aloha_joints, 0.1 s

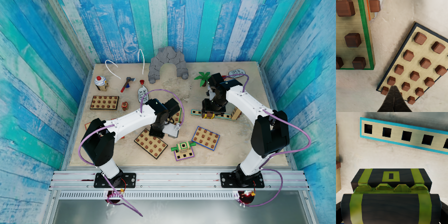R joints 20 98 78 -62 -9 20, 313 -162 110, 7 19 -98, 1 -98 -19, 59. L joints -48 96 74 -68 -6 54, 212 95 96, 7 7 -100, -98 21 -5, 0. Camera -152 25 943, 49 2 -87, 0 -100 -2
[-0.838, 1.684, 1.295, -1.189, -0.105, 0.940, 0.00, 0.354, 1.712, 1.362, -1.076, -0.155, 0.355, 0.66]

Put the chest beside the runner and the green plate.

[-0.838, 1.684, 1.295, -1.189, -0.105, 0.940, 0.00, 0.399, 1.893, 1.568, -1.146, -0.064, 0.481, 0.20]
